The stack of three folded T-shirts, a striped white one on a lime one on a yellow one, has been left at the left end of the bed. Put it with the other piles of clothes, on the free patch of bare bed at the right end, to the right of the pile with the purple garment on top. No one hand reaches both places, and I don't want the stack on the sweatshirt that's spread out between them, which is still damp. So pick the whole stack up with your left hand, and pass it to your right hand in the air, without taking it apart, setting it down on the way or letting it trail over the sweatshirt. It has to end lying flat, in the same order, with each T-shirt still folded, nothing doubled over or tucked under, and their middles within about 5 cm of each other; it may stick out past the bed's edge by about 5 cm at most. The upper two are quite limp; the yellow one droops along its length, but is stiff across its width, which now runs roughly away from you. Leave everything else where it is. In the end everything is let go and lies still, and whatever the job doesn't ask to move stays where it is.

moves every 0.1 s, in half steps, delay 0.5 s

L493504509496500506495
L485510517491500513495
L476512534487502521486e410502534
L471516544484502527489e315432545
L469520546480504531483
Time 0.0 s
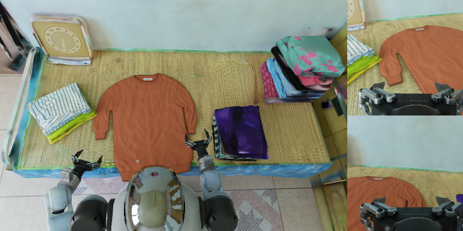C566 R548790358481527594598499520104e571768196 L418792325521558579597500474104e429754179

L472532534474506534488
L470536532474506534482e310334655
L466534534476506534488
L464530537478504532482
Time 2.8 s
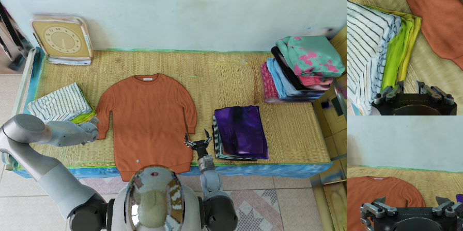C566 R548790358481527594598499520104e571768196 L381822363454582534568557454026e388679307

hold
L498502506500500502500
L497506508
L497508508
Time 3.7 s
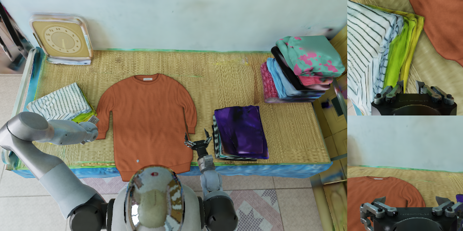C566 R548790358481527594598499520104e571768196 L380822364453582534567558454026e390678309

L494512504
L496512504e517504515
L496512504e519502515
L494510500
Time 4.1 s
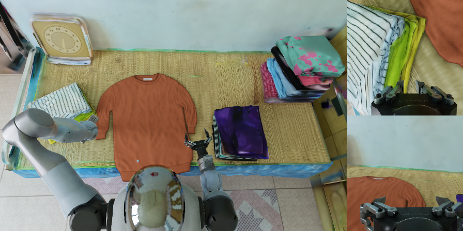C566 R548790358481527594598499520104e571768196 L379823367453582534567558454026e394678312

L492510499
L494512500
L492512503
L494512502
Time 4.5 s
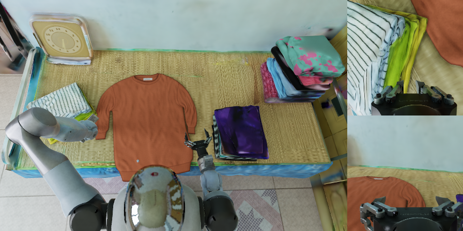C566 R548790358481527594598499520104e571768196 L378825368453582534567558454026e395679313

L496510502
L496512502
L496512504
L496510502
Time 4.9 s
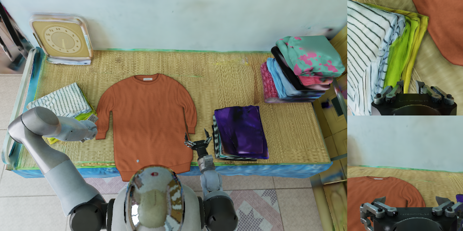C566 R548790358481527594598499520104e571768196 L377827368453582534567558454026e396680315

L496510504
L496512502
L496512502
L500500500
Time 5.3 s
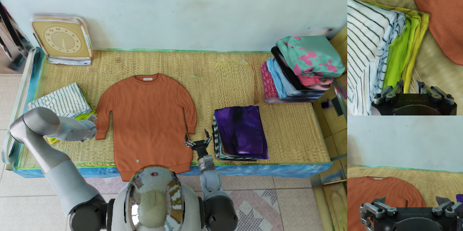C566 R548790358481527594598499520104e571768196 L375829369453582534567558454026e397682315

L500500500
hold
hold
L500498498502500502487
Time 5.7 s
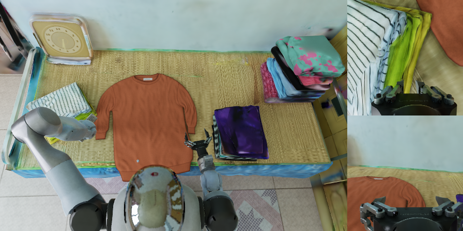C566 R548790358481527594598499520104e571768196 L374830370453581534567558454025e397683316

L500494498502500502487
L502498498500500500478
L500498500500500500482
L500500500500500500483
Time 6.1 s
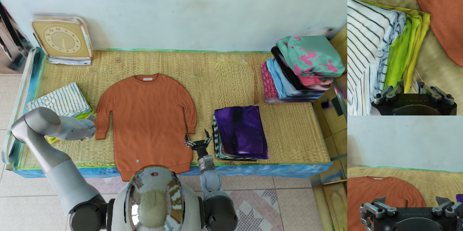C566 R548790358481527594598499520104e571768196 L374830371453582534567558454025e397683316

L498500500500500500484
L498498500500500500484
L498498500500500500485
hold
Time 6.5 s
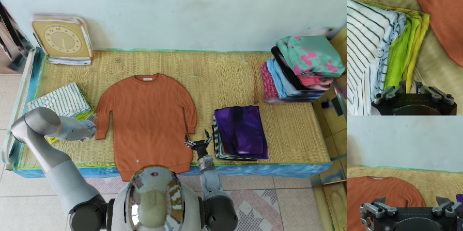C566 R548790358481527594598499520104e571768196 L374829371453581535567559454017e397683316

hold
hold
hold
L484498497500506500490
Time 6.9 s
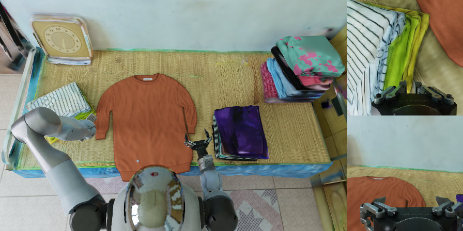C566 R548790358481527594598499520104e571768196 L374829371453581534567558454016e397683316

L470498496500512502490
L445496488502520504490
L433494485502528502490
L451496483500514502490
L456494475502514504490
L458492471504526502490e463492462
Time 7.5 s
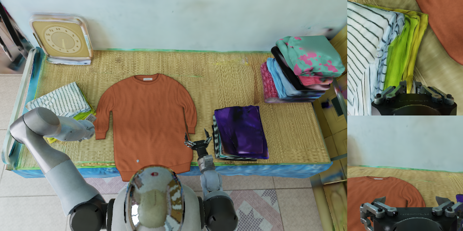C566 R548790358481527594598499520104e571768196 L372829370454581537564559451015e395682314

L444496442502528504490e457490453
L451496433502526504490
L473498454500514502490
L475498454500514502490
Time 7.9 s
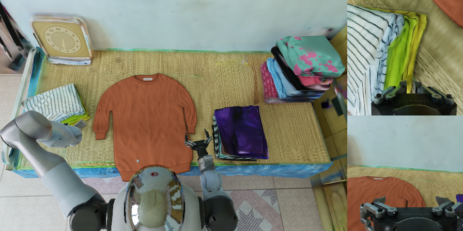C566 R548790358481527594598499520104e571768196 L363828368459580544556560443015e391680310

L474494450504524502490
L470500446502516502490e474502468
L476500440502510502490e474502466
L486496439504510502490
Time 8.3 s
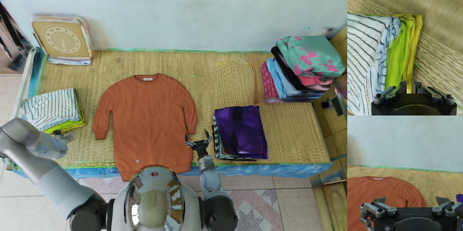C566 R548790358481527594598499520104e571768196 L355827359467578553542562434015e384679303

L487500433502508502490
L491502430502508502490
L497500430504506502490
L497502430504504502490e475508464
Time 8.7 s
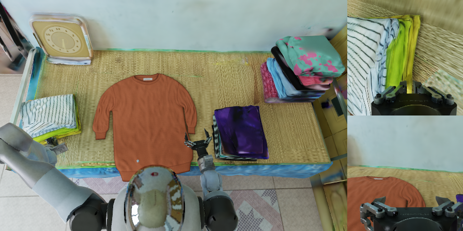C566 R548790358481527594598499520104e571768196 L350826349474576560531565431015e380679297

L499502430504504500490e473510460
L497500428504502502490
L497500434504502502490
L501502432504502502490
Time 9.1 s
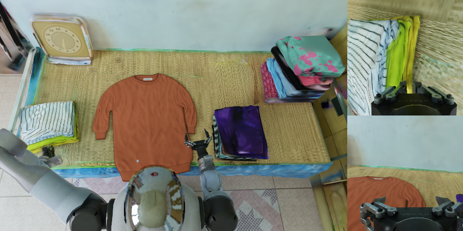C566 R548790358481527594598499520104e571768196 L348826337477574563526567431015e377680293

L501502426506500502490
L501504428506500502490e477522457
L501504428506500502490e477524453
L501502426506498504490
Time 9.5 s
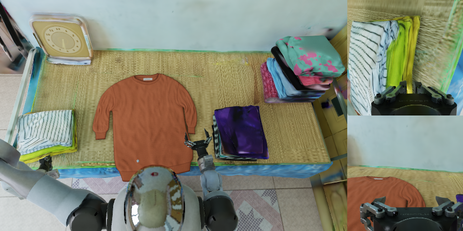C566 R548790358481527594598499520104e571768196 L348826322479571567523570432015e372683285

L499502432506498504490
L501502432506498502490
L501502430508498503490
L499502430506498504490e482524435
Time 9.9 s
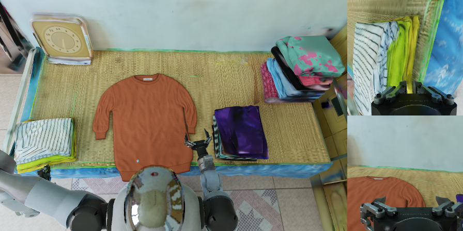C566 R548790358481527594598499520104e571768196 L349826311479568570521573436016e368687279

L498502446
L496498466
L495498486502500500514
L496500494500500500510
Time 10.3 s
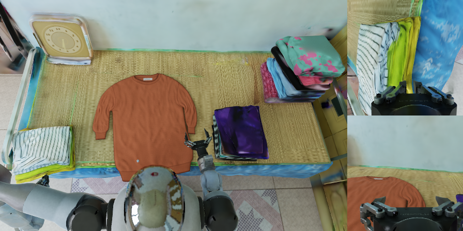C566 R548790358481527594598499520104e571768196 L350825296477562575520578441016e364692269

L498500498500500502508
hold
hold
hold
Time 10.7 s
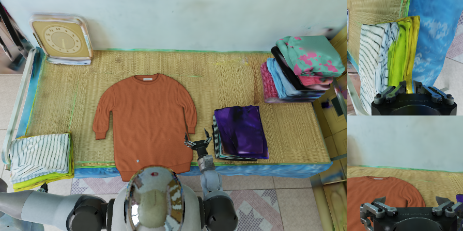C566 R548790358481527594598499520104e571768196 L350826288476561575520579442017e362695263

L503500490512498503531
L507498479527496508531
L500502476519496507521
L497500484519496509528
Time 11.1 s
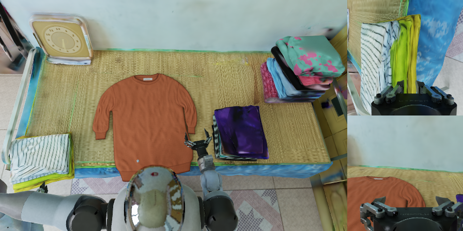C566 R548790358481527594598499520104e571768196 L350826287476561575519579442025e362696259

L500494494525496510524
L499502484521494507516
L498498498523496510514
L500494506531496514511
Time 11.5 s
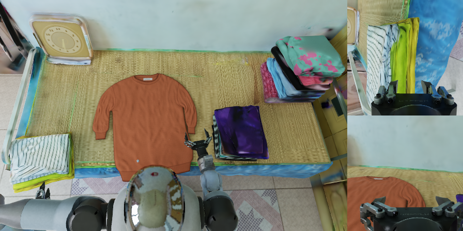C566 R548790358481527594598499520104e571768196 L351826284473552581518586451054e361701247

L502498504533494514515
L498498506533492514510e557582392
L501496508535492514514e567586399
L494494502535492514510
